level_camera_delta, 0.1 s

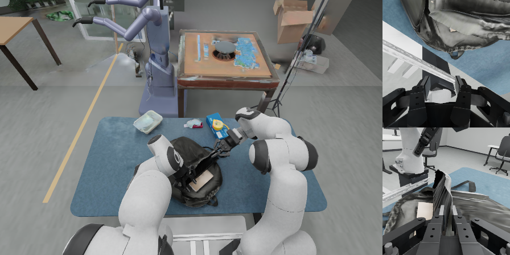R 159 965 571, -81 33 -49, -55 -12 83, 9. L 26 924 367, 48 84 -26, 66 -15 74, 40. Camera 1133, 2 78 62, 100 -3 0

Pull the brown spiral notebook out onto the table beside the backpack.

R501493503500498497491 L500500500500500500501
